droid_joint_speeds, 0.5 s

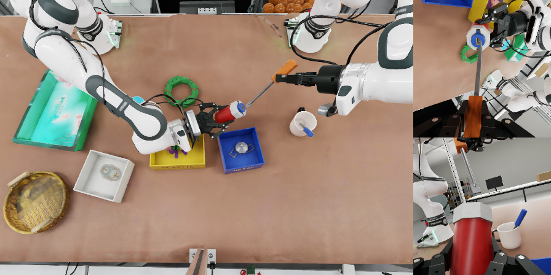R joints 3 62 45 -85 66 124 -119, 480 102 198, -36 93 -3, 91 34 -23, 53. L joints -55 5 48 -111 -54 85 -11, 447 250 386, -39 -74 -55, 41 -68 61, 21. Camera 860 33 1039, -32 -1 -95, 0 100 -1

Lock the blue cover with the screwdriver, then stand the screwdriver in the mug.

[0.02, -0.01, 0.02, 0.02, 0.00, 0.04, 0.03, 0.85, 0.00, 0.00, 0.00, 0.00, 0.00, 0.00, 0.00, 1.00]
